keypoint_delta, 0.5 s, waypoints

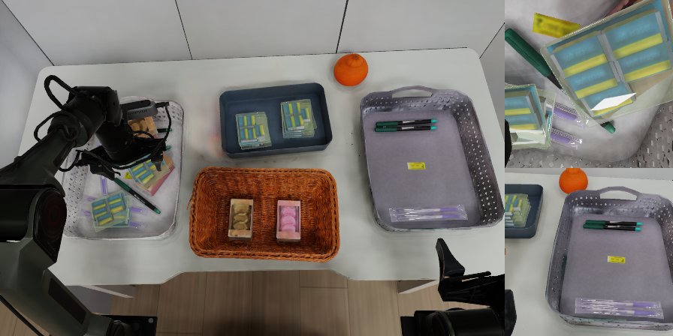R 300 583 123, -4 48 87, 100 -3 6, 100. L -297 759 334, -2 99 -11, 98 4 20, 94. Camera 864, -5 92 40, 100 6 0

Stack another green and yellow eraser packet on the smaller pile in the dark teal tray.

R500500500 L405517462523491497526501455
